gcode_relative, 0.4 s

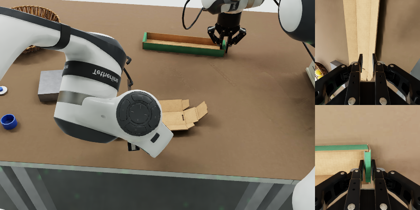R 666 -262 18, 1 -6 -100, -9 -99 6, 18. L 253 40 78, 57 9 -82, -81 -14 -58, 24. Camera -246 -17 721, 66 -1 -75, 3 -100 4

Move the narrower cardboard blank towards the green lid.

T1 G91 G1 X-0.2 Y0.3 Z36.3 A0.3 B-0.2 C0.2 S21.6
T2 G91 G1 X-2.8 Y-0.1 Z-14.6 A0.2 B-0.3 C-0.7 S23.8
